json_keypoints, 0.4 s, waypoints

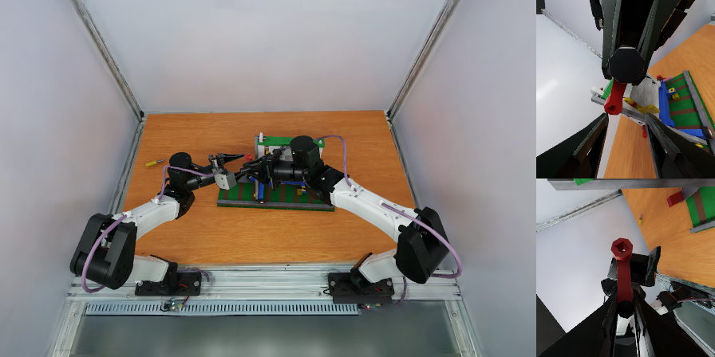R 266 45 279, 25 93 -27, -45 -14 -88, 16. L 310 71 237, 42 -91 -6, -59 -22 -77, 48. Camera -173 -9 944, 52 0 -85, 0 -100 0
{"right": {"points": [236.2, -66.0, 312.2, 274.5, 47.9, 295.2, 258.3, 42.9, 263.4]}, "left": {"points": [259.9, 180.0, 244.7, 289.6, 63.7, 211.1, 329.9, 78.6, 263.5]}}

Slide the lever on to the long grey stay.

{"right": {"points": [236.3, -66.8, 312.1, 270.7, 46.1, 288.4, 261.8, 43.3, 270.7]}, "left": {"points": [267.2, 168.6, 257.0, 297.1, 51.3, 226.9, 336.5, 67.5, 280.2]}}
